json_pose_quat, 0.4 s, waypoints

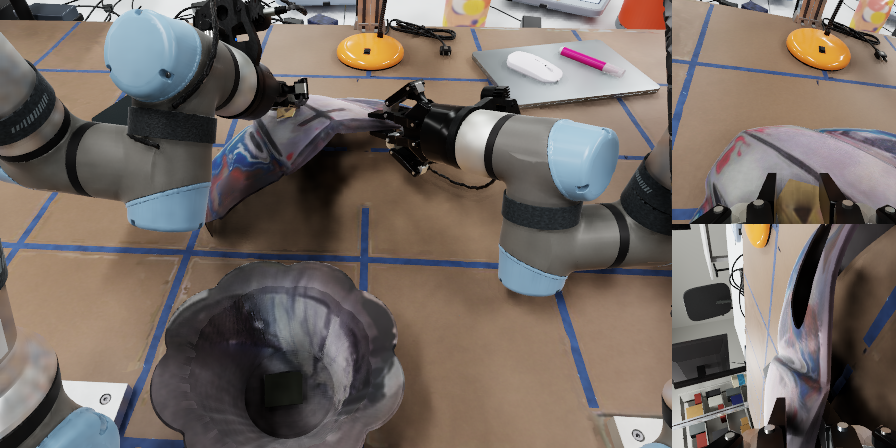R 506 -14 87, 67 66 -34, -33 -15 -93, 22. L 529 128 104, 76 -22 -61, -11 -97 23, 30. Camera -68 11 481, 68 5 -73, 6 -100 -1
{"right": {"position": [0.506, -0.014, 0.087], "rotation": [0.541, -0.735, 0.364, -0.188], "gripper": 0.022}, "left": {"position": [0.529, 0.128, 0.104], "rotation": [0.126, 0.897, 0.000, 0.425], "gripper": 0.030}}

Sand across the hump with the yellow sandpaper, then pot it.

{"right": {"gripper": 0.000}, "left": {"position": [0.538, 0.114, 0.106], "rotation": [0.100, 0.910, -0.004, 0.403], "gripper": 0.001}}
